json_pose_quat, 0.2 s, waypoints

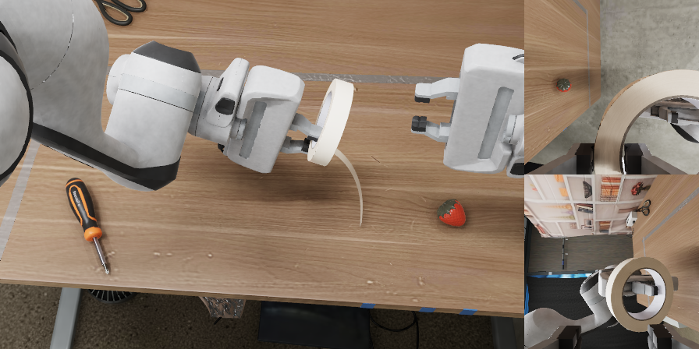R 406 -157 334, 18 97 -16, -2 -16 -99, 48. L 428 -28 225, -18 -96 -19, 0 -19 98, 21. Camera -7 19 869, 50 2 -86, 5 -100 0
{"right": {"position": [0.406, -0.157, 0.334], "rotation": [0.643, -0.760, 0.068, -0.062], "gripper": 0.048}, "left": {"position": [0.428, -0.028, 0.225], "rotation": [0.633, 0.769, -0.059, -0.071], "gripper": 0.021}}

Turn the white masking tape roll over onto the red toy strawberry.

{"right": {"position": [0.411, -0.152, 0.332], "rotation": [0.677, -0.731, 0.063, -0.062]}, "left": {"position": [0.428, -0.050, 0.234], "rotation": [0.678, 0.730, -0.064, -0.060], "gripper": 0.000}}
